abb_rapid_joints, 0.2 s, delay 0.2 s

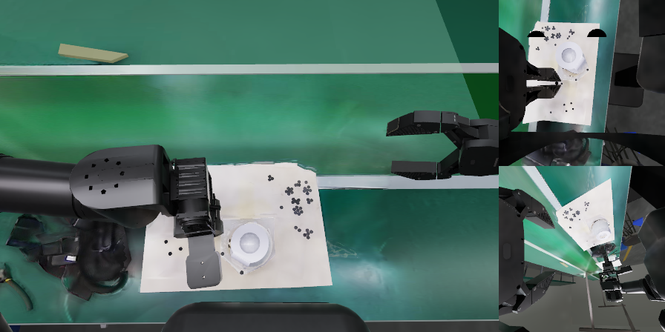R joints 23 -81 -26 -98 -13 -65 51, 370 -246 303, 23 83 -50, 27 44 86, 108. L joints -95 48 -96 -142 -2 12 -88, 241 91 154, -1 0 -100, -11 99 0, 9. Camera 153 2 762, 37 0 -93, 0 -100 0
T_ROB_R: MoveAbsJ [23.3,-81.3,-26.1,-98.3,-12.9,-64.5,51.1], vmax, fine, tool0;
T_ROB_R: g_MoveTo 107.8;
T_ROB_L: MoveAbsJ [-95.2,47.9,-96.4,-141.6,-1.6,11.5,-88.4], vmax, fine, tool0;
T_ROB_L: g_MoveTo 9.1;

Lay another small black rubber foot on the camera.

T_ROB_R: g_MoveTo 107.7;
T_ROB_L: MoveAbsJ [-94.6,33.1,-95.6,-134.7,-1.2,18.5,-88.3], vmax, fine, tool0;
T_ROB_L: g_MoveTo 4.0;
